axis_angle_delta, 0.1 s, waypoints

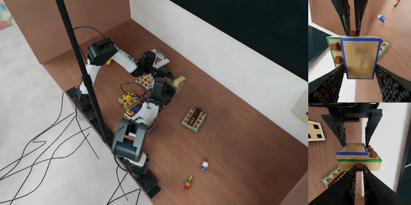R 368 -75 204, 84 25 -48, 50 -2 86, 13. L 414 -18 162, 21 -97 -12, -49 1 -87, 67. Camera -168 -549 1070, 38 44 -81, 76 -65 0

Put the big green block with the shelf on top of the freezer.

right position: -2.5 0.4 0.5; rotation: 0.35 0.55 -0.76 10.9; gripper: 0.0
left position: -1.8 2.8 1.5; rotation: 0.36 -0.33 0.87 0.7; gripper: 6.6
